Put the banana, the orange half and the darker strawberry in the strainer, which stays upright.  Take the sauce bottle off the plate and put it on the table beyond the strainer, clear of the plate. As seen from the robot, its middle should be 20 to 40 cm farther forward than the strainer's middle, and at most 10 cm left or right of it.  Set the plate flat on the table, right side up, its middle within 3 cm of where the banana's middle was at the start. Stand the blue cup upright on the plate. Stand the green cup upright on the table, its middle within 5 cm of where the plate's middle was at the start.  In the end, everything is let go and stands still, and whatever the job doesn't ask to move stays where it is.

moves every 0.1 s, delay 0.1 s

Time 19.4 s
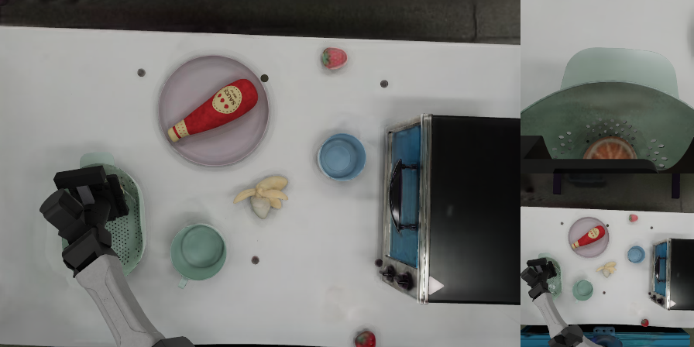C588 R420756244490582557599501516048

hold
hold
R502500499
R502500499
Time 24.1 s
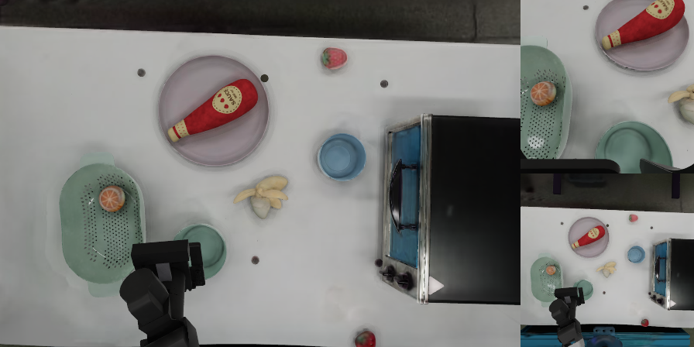C588 R467722212491579560600505507070

R534502479501497502500
R533503478500497501500
R532504477500496501500
R532505477499496501500
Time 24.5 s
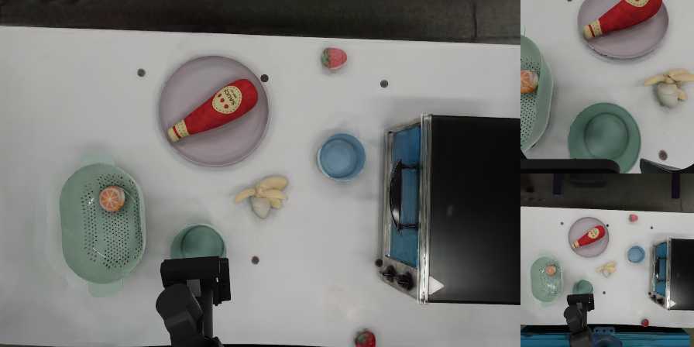C588 R478722206492580560600506505070

R533508474498496500500
R534510472497496500500
R534511470496495499500
R534512469496495499500
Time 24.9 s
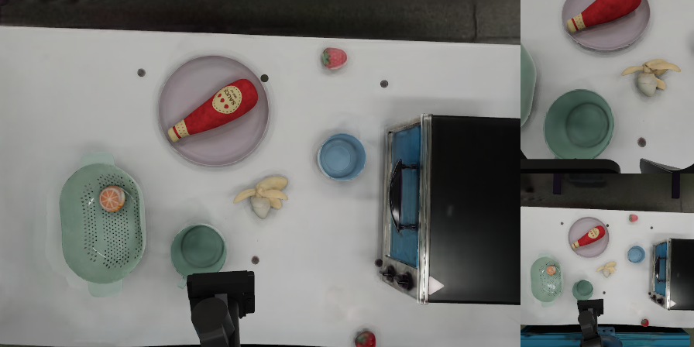C588 R491723199493580559600506504070

R533513469496495499500
R532514468496494499500
R531514468495494500500
R530514468495494500500
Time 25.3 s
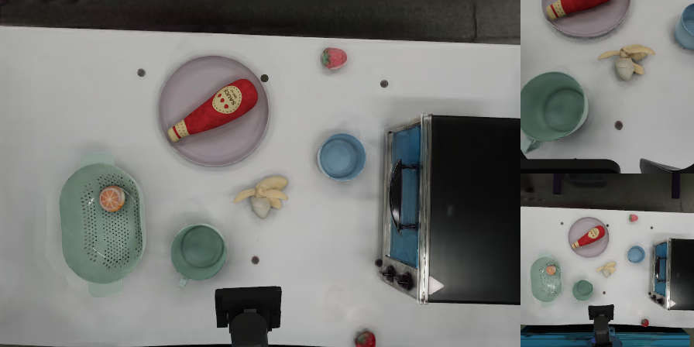C588 R503725192495582558600504502070

R530514469496493500500
R529515469496493499500
R529515469496493499500
R528515470496493500500
